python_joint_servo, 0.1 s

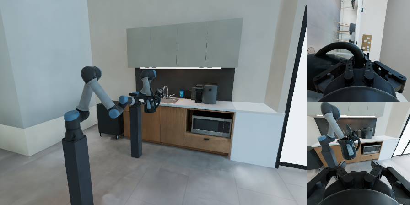R joints -165 -68 123 -199 -32 -30, 436 -125 249, 19 93 -31, 98 -20 -2, 85. L joints -214 -57 118 -235 -137 -91, 475 233 258, 17 -98 -8, 11 -7 99, 32. Camera 1099 -1557 611, -33 92 -22, 94 34 0
right.servo_j([-2.872, -1.189, 2.152, -3.481, -0.556, -0.529])
right.gripper.move(0.085)
left.servo_j([-3.727, -0.988, 2.066, -4.093, -2.388, -1.581])
left.gripper.move(0.032)

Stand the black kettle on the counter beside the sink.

right.servo_j([-2.874, -1.195, 2.157, -3.476, -0.552, -0.534])
left.servo_j([-3.556, -1.063, 2.197, -4.159, -2.307, -1.594])
left.gripper.move(0.000)
